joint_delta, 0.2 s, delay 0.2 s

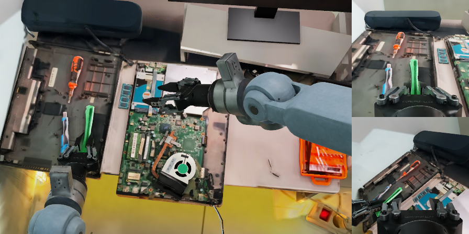R joints 5 50 -76 83 91 -6 -12, 504 25 103, 28 78 -57, 69 -57 -44, 59. L joints 79 -71 -14 -100 -21 17 -16, 437 192 15, 81 -6 -58, -8 -100 0, 17. Camera 114 -13 1063, 33 -1 -94, -4 -100 0

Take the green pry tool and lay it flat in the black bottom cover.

R570591457436418406483509 L502510506484491505488517
